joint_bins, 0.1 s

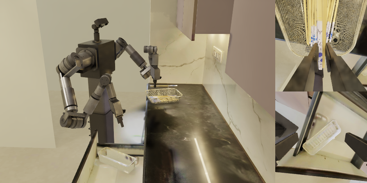R joints 128 -58 -90 -118 42 135 -21, 376 -432 277, 28 -3 -96, 61 -77 20, 80. L joints -138 -96 144 -105 -48 130 -110, 429 153 348, 0 -1 -100, 49 -87 1, 10. Camera 944 -1678 989, -32 88 -34, 94 34 0

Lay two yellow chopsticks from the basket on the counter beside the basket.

128 128 128 128 128 128 128 252 129 136 124 122 125 127 136 0
